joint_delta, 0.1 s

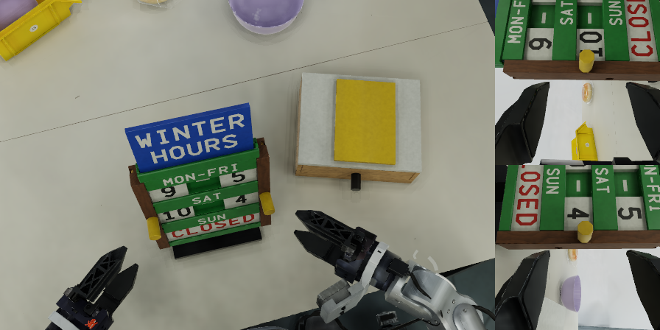R joints 19 -40 -15 -43 -29 -27 25, 224 -104 163, 70 70 -15, 21 -1 98, 59. L joints 12 42 23 -27 18 -42 -33, 234 134 163, 64 -75 -14, -19 1 -98, 60. Camera 77 9 939, 30 -8 -95, -24 -97 0

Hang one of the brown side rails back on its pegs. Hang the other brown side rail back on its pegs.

done
